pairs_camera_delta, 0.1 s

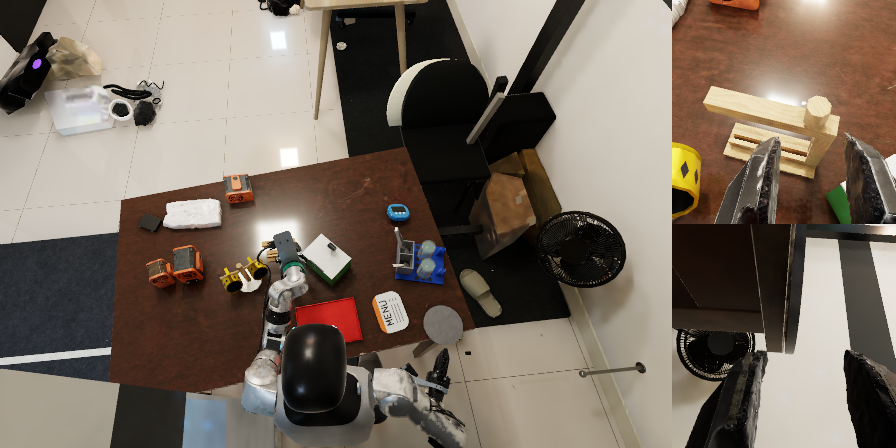R 320 386 1061, 35 -82 45, 0 -47 -88, 41. L -142 69 1081, -22 -50 84, 97 -24 11, 37. Camera 1135, -1 -46 -89

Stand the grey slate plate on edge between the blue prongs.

R: position x=-6 y=+12 z=+2 rotation rx=-1.3 ry=-0.2 rz=-1.2 grip=-1 | L: position x=+0 y=+0 z=+0 rotation rx=-0.1 ry=+0.1 rz=+0.0 grip=-1
